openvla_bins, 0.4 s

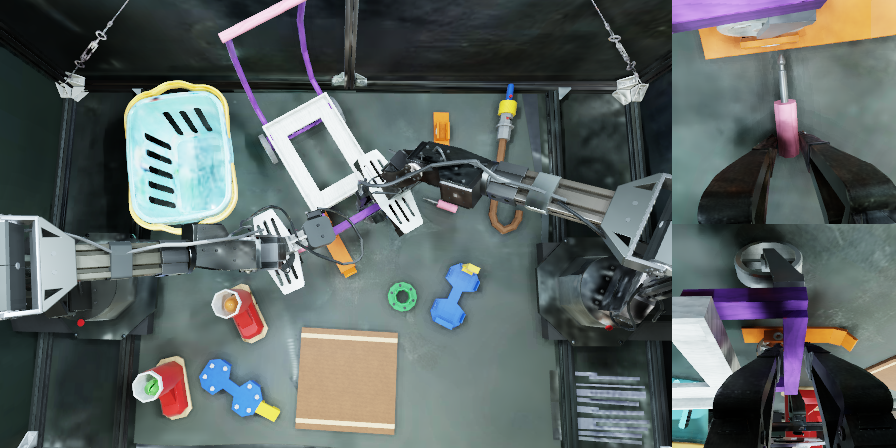R 56 -20 800, -29 31 90, 51 85 -13, 14. L -86 56 845, 24 4 97, 40 91 -14, 14. Camera 866, -1 -15 -99

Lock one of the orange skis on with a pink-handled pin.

128 128 128 128 128 128 0 129 128 128 128 128 128 0
